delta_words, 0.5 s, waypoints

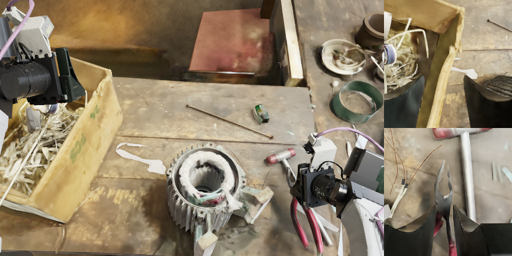R 285 771 248, -28 78 56, 95 16 26, 22. L -249 552 390, 23 69 68, 97 -24 -8, 51. Camera 839, 2 88 48, 100 -2 0

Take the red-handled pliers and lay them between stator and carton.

R left 2 up 59 away 71 tipaway 6 cw 7 tipleft 15 close 22 L right 63 up 6 near 3 tipnear 1 cw 3 tipright 17 open 12
